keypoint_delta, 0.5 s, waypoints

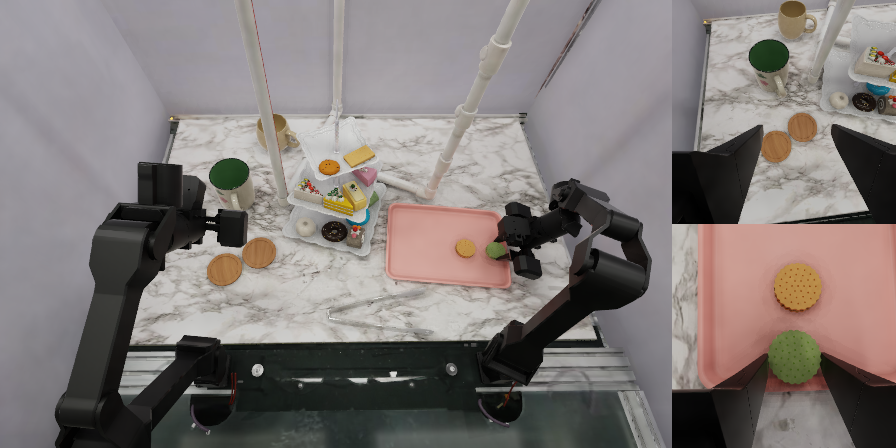R 417 815 386, -39 92 4, 11 0 99, 44. L -240 593 342, 6 79 61, 100 0 -10, 62. Camera 850, 0 87 49, 100 0 0

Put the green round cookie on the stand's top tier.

R439407513507505517510499507 L500500500500500500500500500
